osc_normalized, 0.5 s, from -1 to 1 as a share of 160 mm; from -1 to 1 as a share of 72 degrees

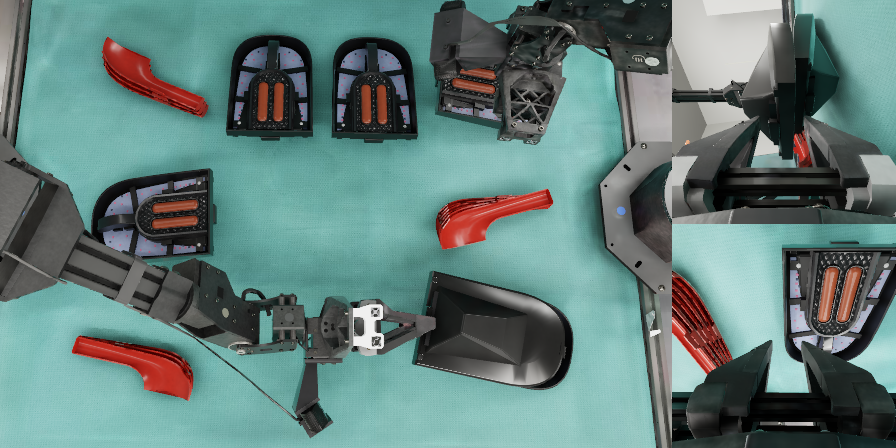R 129 -232 97, 2 0 -100, 99 -13 2, 26. L -145 -119 78, 2 -99 -12, 6 12 -99, 40. Camera -192 -10 791, 23 -1 -97, 1 -100 1

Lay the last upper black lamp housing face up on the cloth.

[0.000, 0.000, 0.000, 0.000, 0.000, 0.000, 0.25, -0.004, 0.001, 0.003, 0.005, -0.003, -0.004, 1.00]
